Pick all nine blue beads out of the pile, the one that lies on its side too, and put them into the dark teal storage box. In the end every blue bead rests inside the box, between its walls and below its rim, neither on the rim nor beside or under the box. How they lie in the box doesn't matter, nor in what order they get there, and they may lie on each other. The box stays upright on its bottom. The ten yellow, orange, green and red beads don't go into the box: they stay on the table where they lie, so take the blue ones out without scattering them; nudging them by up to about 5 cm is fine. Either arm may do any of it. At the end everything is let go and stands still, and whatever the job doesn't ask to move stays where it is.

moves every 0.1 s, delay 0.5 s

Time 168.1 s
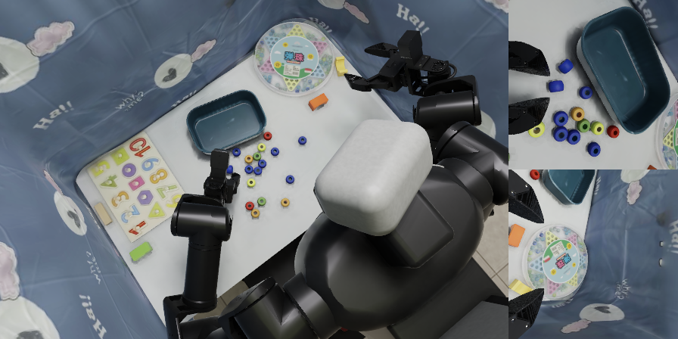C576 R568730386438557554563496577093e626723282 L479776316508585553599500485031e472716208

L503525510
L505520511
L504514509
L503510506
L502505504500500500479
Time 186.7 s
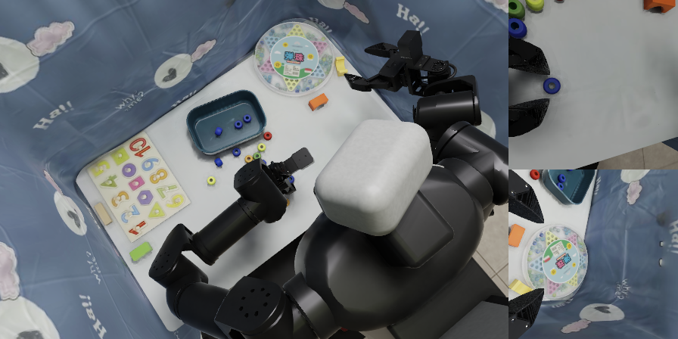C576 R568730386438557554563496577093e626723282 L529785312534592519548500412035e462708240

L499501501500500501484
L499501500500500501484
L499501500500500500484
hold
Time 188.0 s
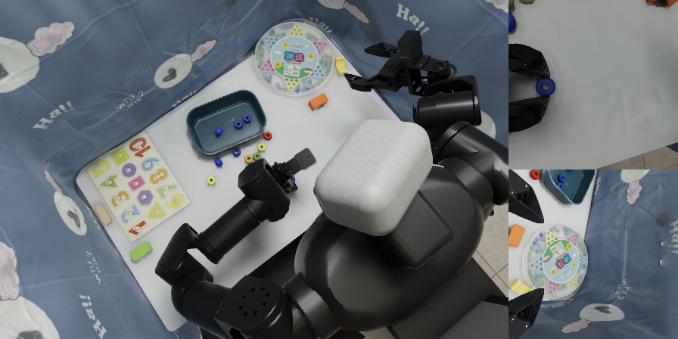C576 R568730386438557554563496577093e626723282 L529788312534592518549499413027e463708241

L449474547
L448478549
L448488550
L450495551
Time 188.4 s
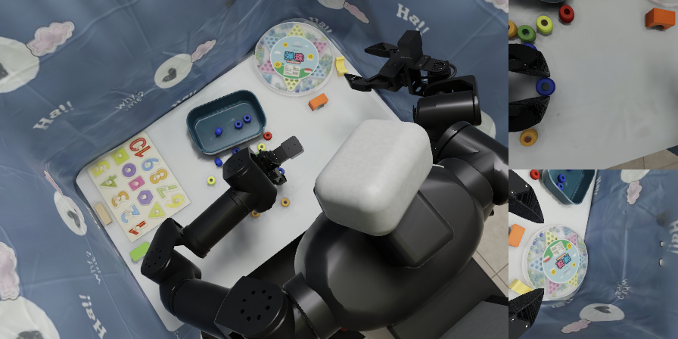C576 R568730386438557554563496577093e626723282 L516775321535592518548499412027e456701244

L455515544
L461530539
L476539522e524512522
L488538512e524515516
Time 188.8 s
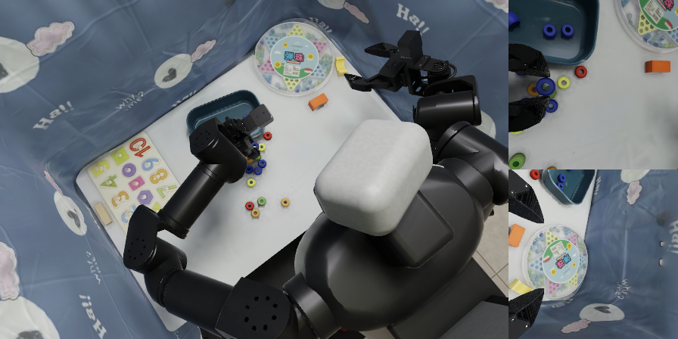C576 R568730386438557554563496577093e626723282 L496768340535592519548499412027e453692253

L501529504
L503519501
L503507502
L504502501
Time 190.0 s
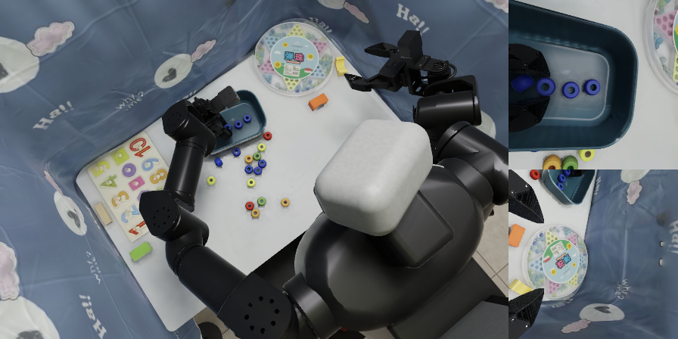C576 R568730386438557554563496577093e626723282 L478786356534592519549500413027e463694265

L500500500500500500514
L499499500500500500510
L497491497500499500507
L494483495
L492471489503488498500
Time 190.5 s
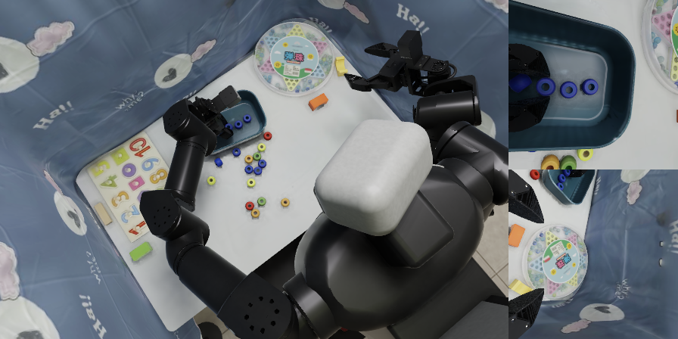C576 R568730386438557554563496577093e626723282 L479786357534592519549500413027e463694265

L491463484505476496500
L497469478506471495500
L504477479507470494500
L510484478507470493500
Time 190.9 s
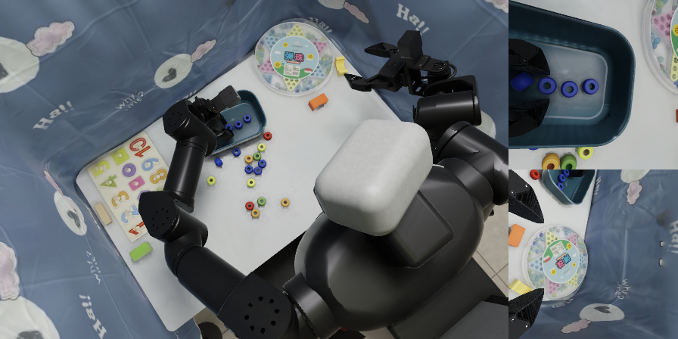C576 R568730386438557554563496577093e626723282 L478783356534592519549500413035e460694261

L509488477507469493500
L511493477507469493500
L515496477507469493500
L518500476507468492500
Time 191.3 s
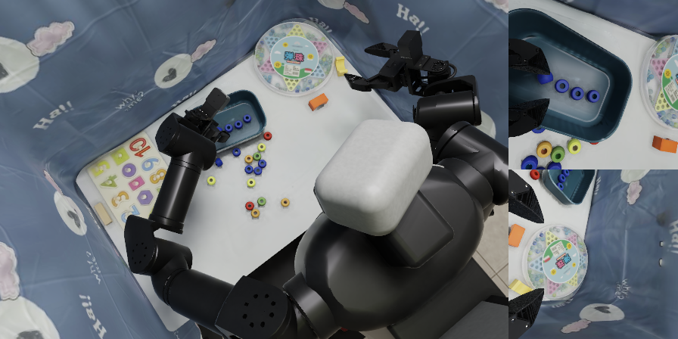C576 R568730386438557554563496577093e626723282 L475771349526588540580503440035e457699246

L519503475507468492500
L522514472506471492500
L526521470506474493500
L520523481503485495500
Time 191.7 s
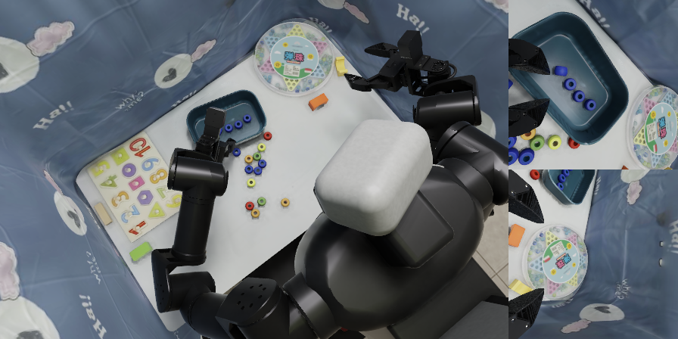C576 R568730386438557554563496577093e626723282 L477768340509582557599501483035e473716230

L515522494500496497500e506498486
L502511501e490500495
L500505498
hold
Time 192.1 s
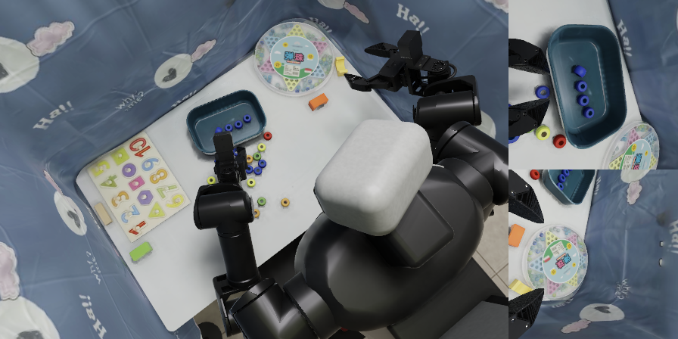C576 R568730386438557554563496577093e626723282 L484772331488575565596493526035e502727218

hold
hold
L499509510498496505500
L498519519496491510500
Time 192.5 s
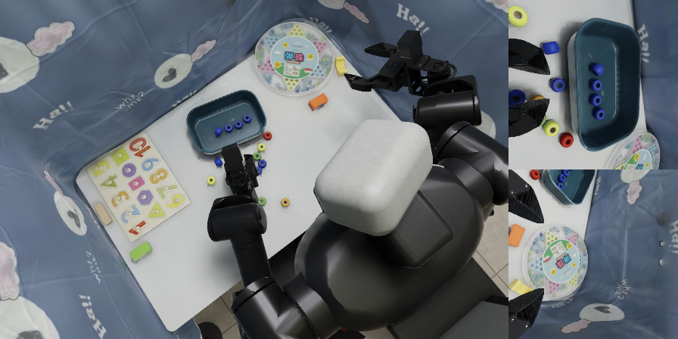C576 R568730386438557554563496577093e626723282 L488778329488576564595491529035e511727213

L506521520497495505500
L505518516e485501512
L496513510e477501505
L494510506
L499506503500501500475
L501503502500501500475
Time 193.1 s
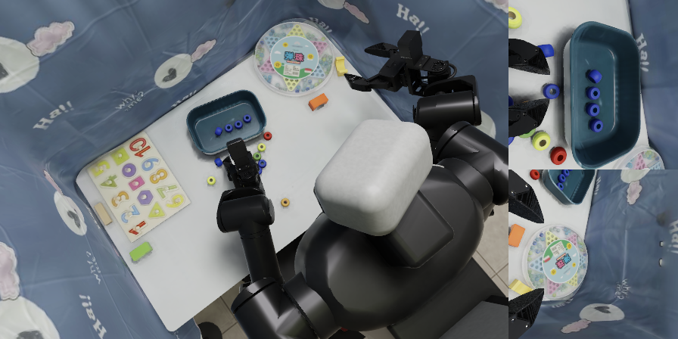C576 R568730386438557554563496577093e626723282 L487784334476576560593500537035e512728218

L500502500500500500481e488499499
L501502500500500500484e489500499
L499502499499501500484
L500502499499500500484
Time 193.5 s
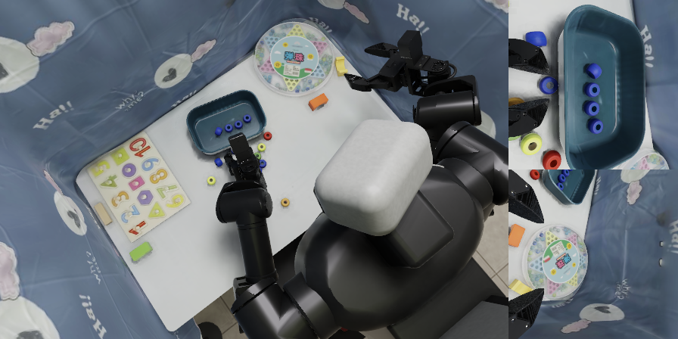C576 R568730386438557554563496577093e626723282 L485787337476576560593500537030e508728220

L500502499
L501502499
L501501498
L501501498
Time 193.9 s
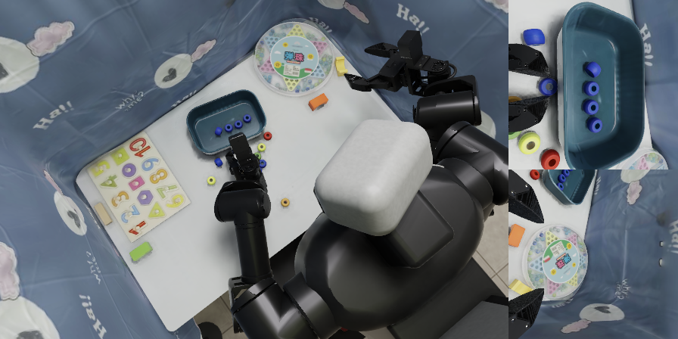C576 R568730386438557554563496577093e626723282 L486787338476576560593500537027e506728220

hold
hold
hold
L502492496
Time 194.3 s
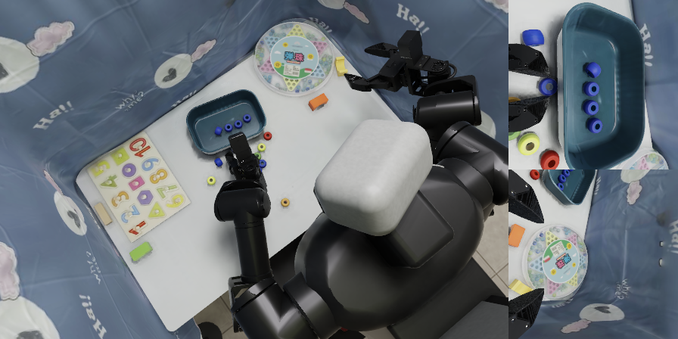C576 R568730386438557554563496577093e626723282 L485787338476576560593501537027e506728220

L503483494
L501460496501502500490
L500442497501504500490e490500507
L492444514502506501490e479498524
L482456530502507502490
L475483546500508502490
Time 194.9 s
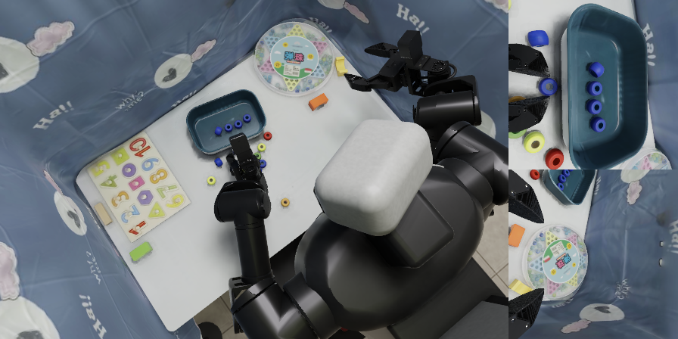C576 R568730386438557554563496577093e626723282 L487786335476577559593501536027e505728221

L475506558500511501490
L472524554499510502490e440475538
L473532548498508503490e452473536
L479534535498505502490
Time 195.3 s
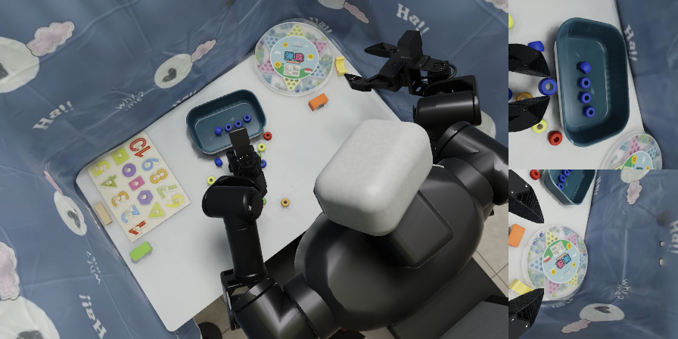C576 R568730386438557554563496577093e626723282 L486768337482579559596501528027e498726227

L486529527499503502490
L493521515
L498512510
L499503507
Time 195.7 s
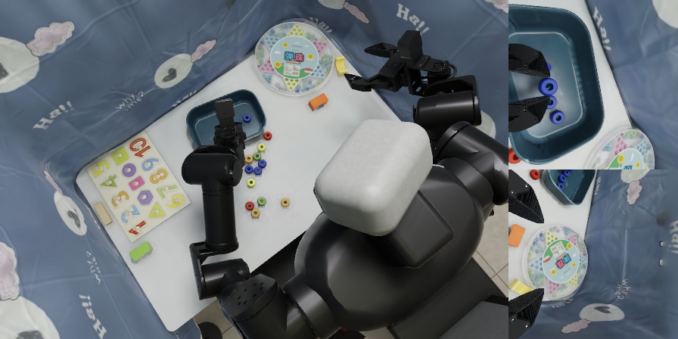C576 R568730386438557554563496577093e626723282 L477776359491579560599501514027e483720242

L500498504
L500498502
L500498502
L500498502
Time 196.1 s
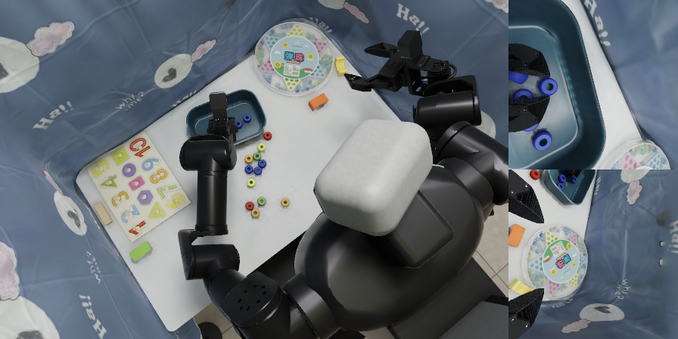C576 R568730386438557554563496577093e626723282 L473786365491580560599502512027e478716250

L500498503
L500498502
L500498502
L500498502
L500499501
L500499501
hold
L500499501501500500514
L500498500501500500510
L501492494500500500507
L501488488
L501474474501497500500
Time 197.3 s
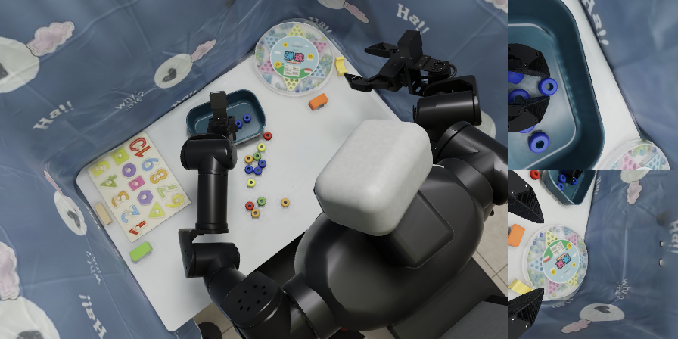C576 R568730386438557554563496577093e626723282 L473786366491580560599503511027e478715250

L503464461501495500500e498511464
L503464451503491499500e507515454
L501467445504488500500
L502484437503487499500
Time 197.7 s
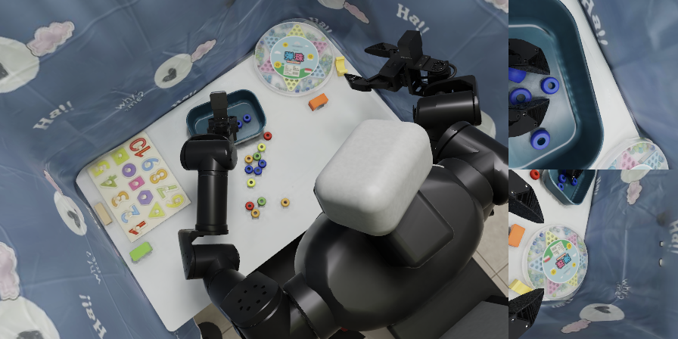C576 R568730386438557554563496577093e626723282 L474783364491579560599503511035e478717246

L502494436503487498500
L499513441502491499500e511498433
L497525450501494500500e501490438
L496528470
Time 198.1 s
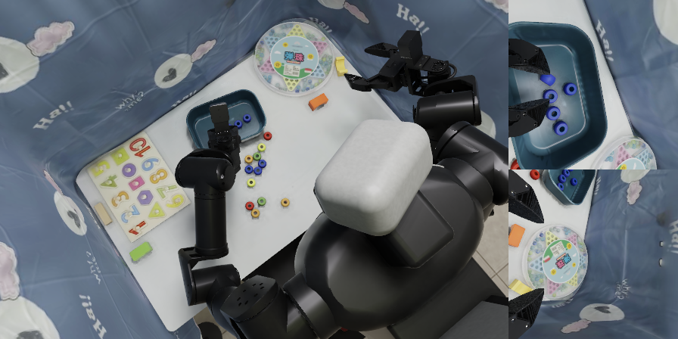C576 R568730386438557554563496577093e626723282 L475769345484578560597503523035e481721231

L500522491
L498510500
L498504499
hold
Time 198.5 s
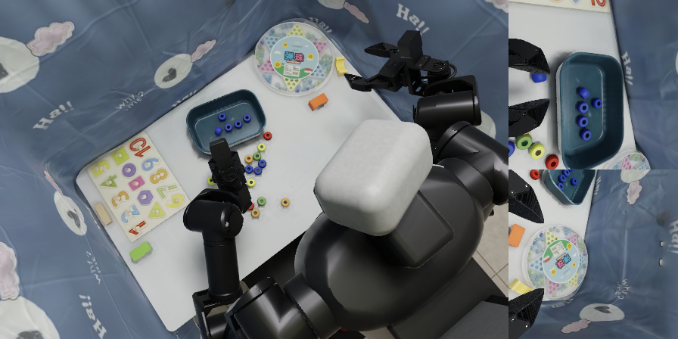C576 R568730386438557554563496577093e626723282 L474772323475575561593500537035e488723210

hold
hold
L496510507
L493520514
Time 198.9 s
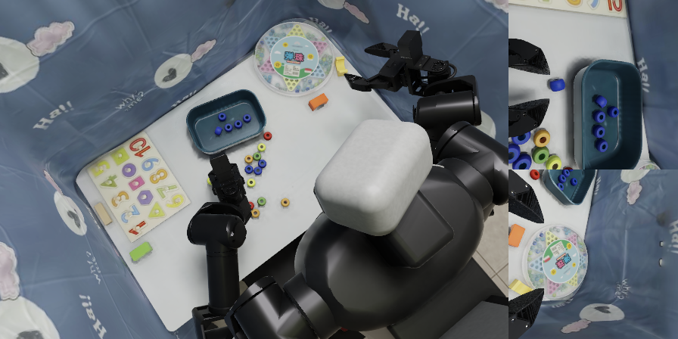C576 R568730386438557554563496577093e626723282 L474778321476576560593500537035e487722204

L494521514
L496518514
L498513511
L499509507
L500504504500500499475
L500502502500500499475
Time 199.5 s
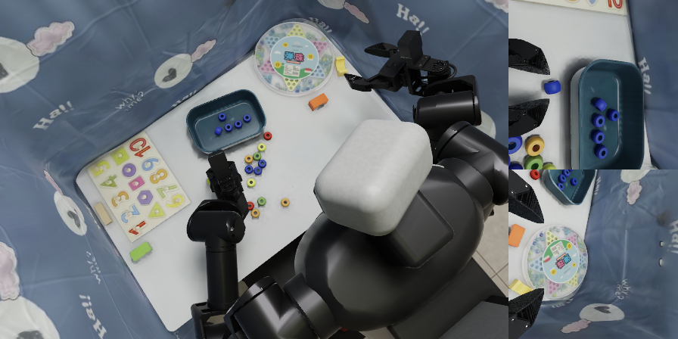C576 R568730386438557554563496577093e626723282 L472783325475576560593501537035e487722207

L500500502500500500481
L501500501500500500490
L501500500500500500490
L501500500500500500491
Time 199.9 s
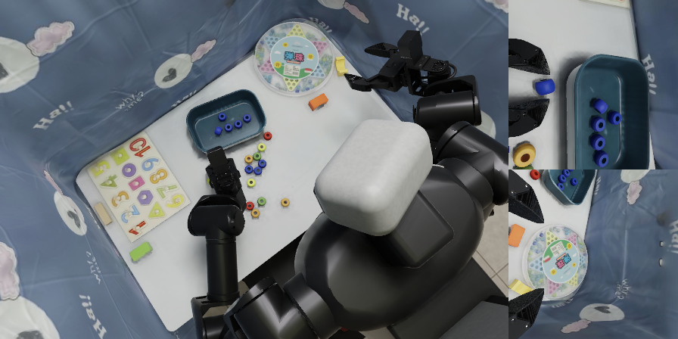C576 R568730386438557554563496577093e626723282 L471788328476576560593500537030e486723210

hold
L501491497
L502482494
L503461494
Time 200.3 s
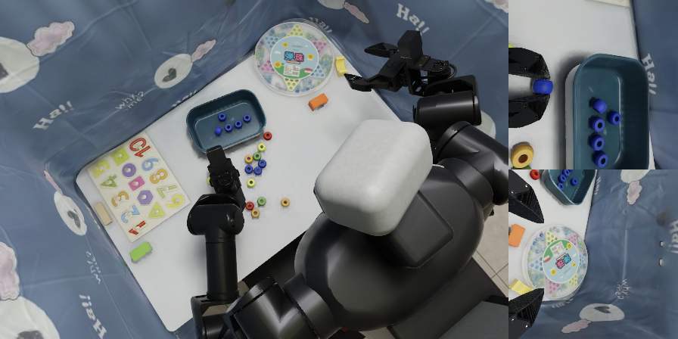C576 R568730386438557554563496577093e626723282 L471787328476576560593500537020e486723210

L503446493
L499448513
L494460530
L489485549
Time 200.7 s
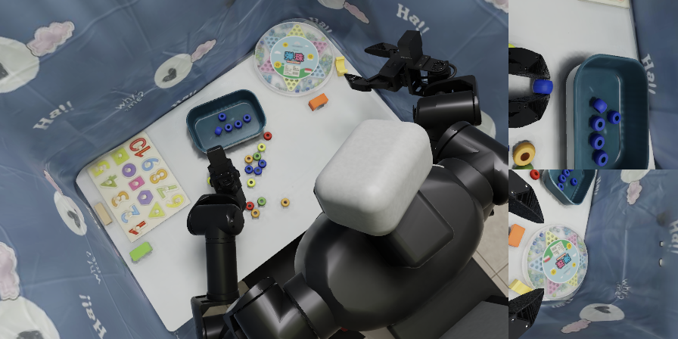C576 R568730386438557554563496577093e626723282 L471784327476576560593500537020e486723211

L485508560
L488526557
L490533552e484488541
L493535537e487489530
